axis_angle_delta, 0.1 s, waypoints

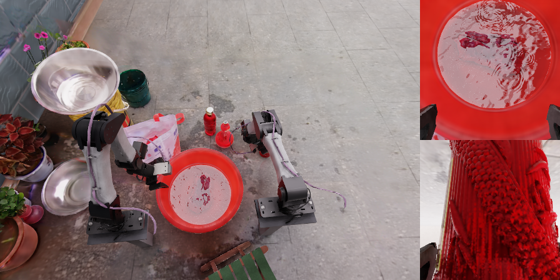R 440 -416 130, 8 -80 -59, 99 12 -3, 89. L 216 161 290, 0 -60 -80, -100 0 0, 89. Camera -195 -25 1248, 53 -3 -85, -9 -100 -2

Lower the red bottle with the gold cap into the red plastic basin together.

right position: -3.3 0.2 0.6; rotation: -0.40 0.90 0.16 11.7; gripper: 9.0
left position: 0.0 0.1 -0.1; rotation: -0.59 -0.07 0.80 0.4
